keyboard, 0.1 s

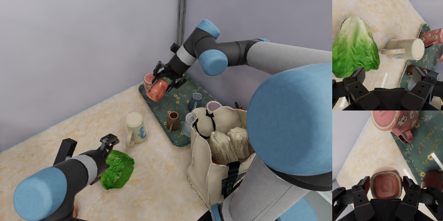R -23 554 536, -58 81 -11, 82 57 -8, 58. L -183 561 235, 13 79 60, 39 -60 70, 84. Camera 757, 0 81 59, 100 0 0

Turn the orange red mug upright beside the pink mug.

R> a17 r6 s19 k2 q3 j5 x40 L> a16 r15 s4 i7 e1 l5
